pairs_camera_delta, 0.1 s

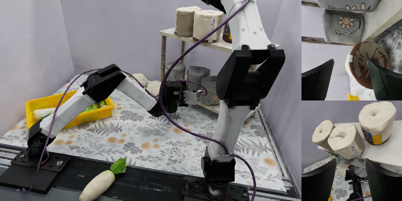R 234 -328 723, 36 -29 89, 82 55 -15, 62. L 104 -56 1034, 29 -43 85, 14 90 41, 74. Camera 597, 0 -86 -52

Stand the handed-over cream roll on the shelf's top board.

R: position x=+0 y=+0 z=+0 rotation rx=+0.1 ry=+0.0 rz=+0.0 grip=+1 | L: position x=-13 y=+1 z=+22 rotation rx=-0.2 ry=+0.1 rz=+1.0 grip=+1
